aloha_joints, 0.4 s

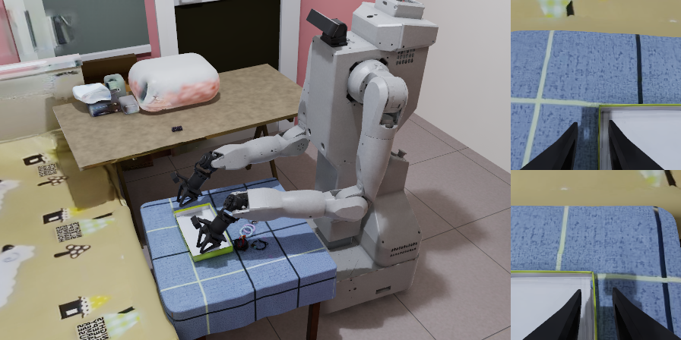R joints -11 -2 14 87 -23 -54 -22, 673 -114 69, 65 4 -76, 2 -100 -3, 31. L joints 9 7 -12 -90 27 54 -24, 667 178 71, 66 2 -75, 3 -100 0, 30. Camera 948 1490 1322, -29 -77 -56, -94 35 0
[0.162, 0.128, -0.203, -1.563, 0.467, 0.942, -0.413, 0.33, -0.191, -0.040, 0.248, 1.518, -0.403, -0.941, -0.387, 0.34]

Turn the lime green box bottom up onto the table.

[0.161, 0.144, -0.212, -1.563, 0.495, 0.949, -0.408, 0.33, -0.190, -0.039, 0.249, 1.518, -0.400, -0.942, -0.386, 0.34]
